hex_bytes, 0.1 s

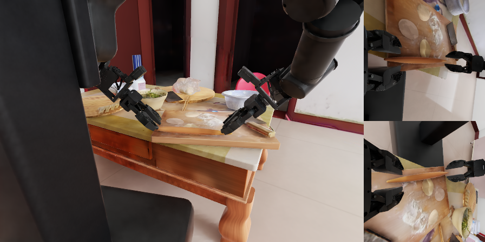R 161 302 651, -66 72 21, 30 0 95, 35. L -96 304 686, 70 71 -8, -11 0 -99, 35. Camera 363, 0 39 92, 100 0 0

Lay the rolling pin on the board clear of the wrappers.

8027FC8028008008009028058017FE8008008008E2
